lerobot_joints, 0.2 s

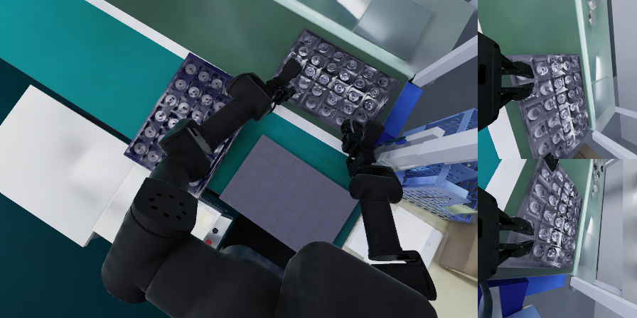R joints -29 -10 44 -53 -34 16 -11, 583 -73 20, 72 23 -66, 30 -95 0, 15. L joints -27 19 -28 -63 29 38 2, 581 201 23, 61 -16 -78, -24 -97 1, 14. Camera 139 158 1024, 10 6 -99, 53 -85 0
{"right_j1.pos": -28.5, "right_j2.pos": -9.9, "right_j3.pos": 43.8, "right_j4.pos": -53.0, "right_j5.pos": -33.8, "right_j6.pos": 16.2, "right_j7.pos": -10.6, "right_grip.pos": 16, "left_j1.pos": -26.9, "left_j2.pos": 19.0, "left_j3.pos": -28.3, "left_j4.pos": -63.2, "left_j5.pos": 28.5, "left_j6.pos": 37.7, "left_j7.pos": 1.8, "left_grip.pos": 15}

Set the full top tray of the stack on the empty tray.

{"right_j1.pos": -28.4, "right_j2.pos": -10.3, "right_j3.pos": 43.8, "right_j4.pos": -54.4, "right_j5.pos": -34.2, "right_j6.pos": 17.0, "right_j7.pos": -10.9, "right_grip.pos": 26, "left_j1.pos": -26.9, "left_j2.pos": 19.0, "left_j3.pos": -28.2, "left_j4.pos": -63.8, "left_j5.pos": 28.7, "left_j6.pos": 38.3, "left_j7.pos": 2.0, "left_grip.pos": 23}
